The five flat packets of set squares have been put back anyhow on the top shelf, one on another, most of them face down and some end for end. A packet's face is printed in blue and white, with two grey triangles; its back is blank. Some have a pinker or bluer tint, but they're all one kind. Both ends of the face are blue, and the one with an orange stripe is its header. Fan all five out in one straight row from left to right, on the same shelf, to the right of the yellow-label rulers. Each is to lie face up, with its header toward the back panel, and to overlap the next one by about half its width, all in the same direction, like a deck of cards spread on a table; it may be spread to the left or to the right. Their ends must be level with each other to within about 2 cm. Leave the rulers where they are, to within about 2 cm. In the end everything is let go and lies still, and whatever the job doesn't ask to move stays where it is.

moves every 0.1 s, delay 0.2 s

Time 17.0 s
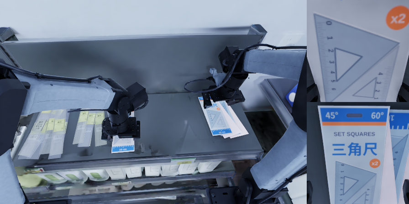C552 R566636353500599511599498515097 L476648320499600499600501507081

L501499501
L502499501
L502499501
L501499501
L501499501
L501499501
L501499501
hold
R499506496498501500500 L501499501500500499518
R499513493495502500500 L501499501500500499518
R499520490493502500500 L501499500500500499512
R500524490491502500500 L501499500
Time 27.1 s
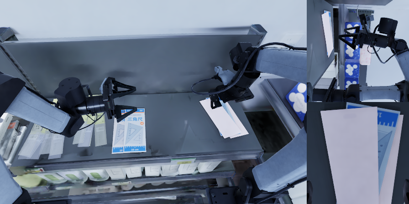C552 R571631351500599515596495528097 L488610340598502522501400505097

R501503505501497499500 L500500499
R501503504
R500503504 L499502500
R500503503 L499503500
R500502502 L499503500
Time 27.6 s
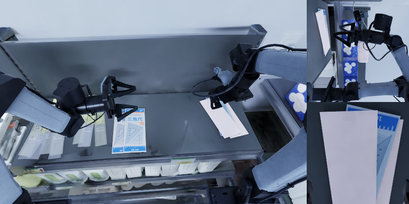C552 R571632352501599517595494532097 L489609339598500520499400502097

L499503500
L500502500
L500502500
L499502500
hold
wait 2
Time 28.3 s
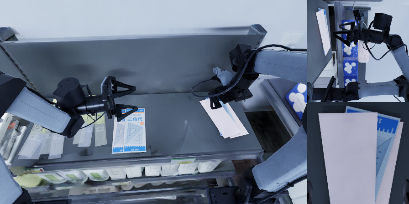C552 R572633352501599517594493533097 L489609339598500520499400503097

hold
R499509497496500500500
R499519495493500500500
R500531491489500500500
R500536489487500500500
R500529490489500500500
R500521491492500500500
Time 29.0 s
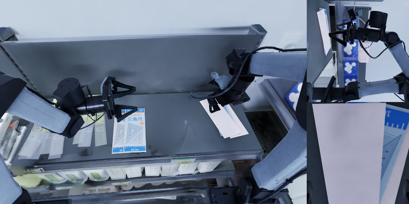C552 R572639351501600509594496533097 L489609339598500520500400504097

R500512494495500500500
R500508494496500500500
R500508494496500500500
R500508494496500500500
R500506495497500500500
